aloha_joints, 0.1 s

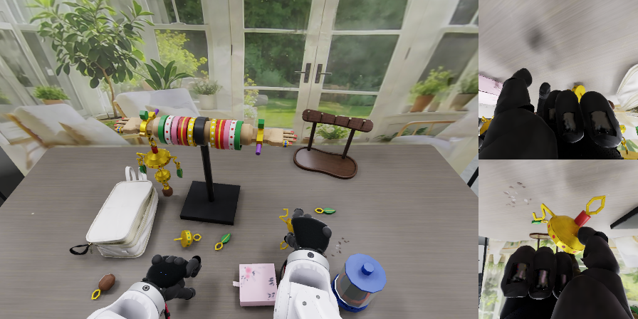R joints -105 -84 68 -104 -90 37 6, 450 -154 106, 55 28 -78, -72 64 -28, 23, tips -16 -135 205, -5 -159 198, -10 -117 108, 4 -115 106, 15 -113 97. L joints 109 -56 -60 -111 74 17 -14, 340 104 37, 3 -46 -89, 100 6 0, 25, tips -15 140 197, -4 161 185, -8 129 111, 4 125 96, 20 119 86. Camera 87 -21 690, 73 2 -68, 2 -100 -1
[1.902, -0.980, -1.043, -1.941, 1.294, 0.299, -0.236, 0.27, -0.015, 0.140, 0.197, -0.004, 0.161, 0.185, -0.008, 0.129, 0.111, 0.004, 0.125, 0.096, 0.020, 0.119, 0.086, -1.836, -1.459, 1.187, -1.811, -1.567, 0.643, 0.111, 0.23, -0.016, -0.135, 0.205, -0.005, -0.159, 0.198, -0.010, -0.117, 0.108, 0.004, -0.115, 0.106, 0.015, -0.113, 0.097]

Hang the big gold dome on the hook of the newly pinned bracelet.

[1.902, -0.980, -1.043, -1.941, 1.294, 0.299, -0.236, 0.26, -0.015, 0.140, 0.197, -0.004, 0.161, 0.185, -0.008, 0.129, 0.111, 0.004, 0.125, 0.097, 0.020, 0.119, 0.086, -1.813, -1.456, 1.169, -1.797, -1.443, 0.601, 0.019, 0.07, -0.016, -0.135, 0.205, -0.005, -0.159, 0.198, -0.010, -0.117, 0.108, 0.004, -0.115, 0.106, 0.015, -0.113, 0.096]
